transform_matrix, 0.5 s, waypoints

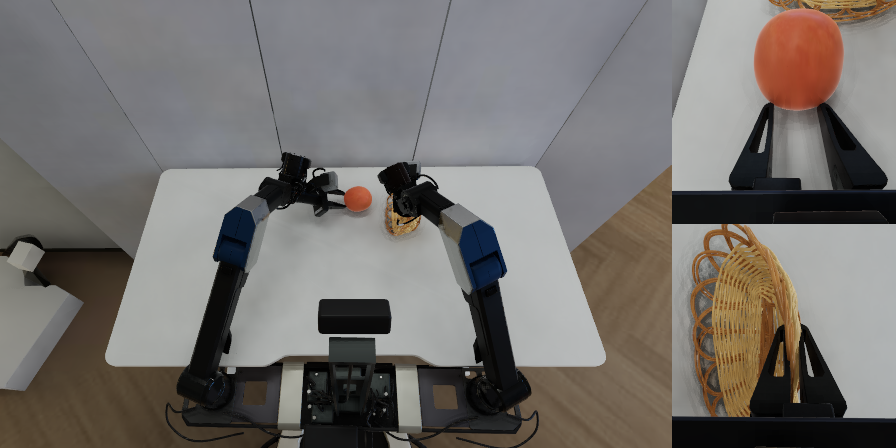R 472 -186 72, 58 -31 -75, -15 -95 28, 10. L 497 24 37, 18 -83 -53, -98 -11 -17, 38. Camera -118 13 925, 52 2 -86, 2 -100 -2
right matrix: 0.800 -0.146 0.582 0.472 0.056 -0.947 -0.315 -0.186 0.598 0.285 -0.750 0.072; gripper: 0.010
left matrix: -0.088 -0.979 0.184 0.497 -0.550 -0.106 -0.829 0.024 0.831 -0.174 -0.529 0.037; gripper: 0.038

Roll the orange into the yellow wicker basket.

right matrix: 0.809 -0.141 0.570 0.472 0.061 -0.946 -0.320 -0.188 0.584 0.294 -0.757 0.066; gripper: 0.000
left matrix: 0.039 -0.985 0.167 0.479 -0.403 -0.169 -0.900 -0.041 0.915 -0.032 -0.403 0.033
